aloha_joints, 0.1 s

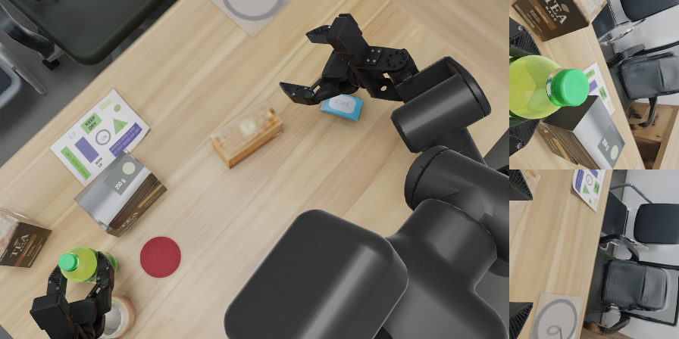R joints 26 -12 -32 -155 -2 70 42, 369 -340 231, 78 20 -59, 26 -96 3, 108. L joints 24 34 8 -139 22 51 -21, 401 207 155, 68 -45 -57, -55 -83 0, 67. Camera 130 21 1109, 16 -17 -97, -74 -68 0
[0.418, 0.592, 0.146, -2.428, 0.391, 0.892, -0.359, 0.62, 0.461, -0.212, -0.562, -2.712, -0.042, 1.223, 0.740, 1.00]

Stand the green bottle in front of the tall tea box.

[0.364, 0.568, 0.166, -2.382, 0.401, 0.921, -0.339, 0.24, 0.461, -0.212, -0.562, -2.712, -0.042, 1.223, 0.740, 1.00]
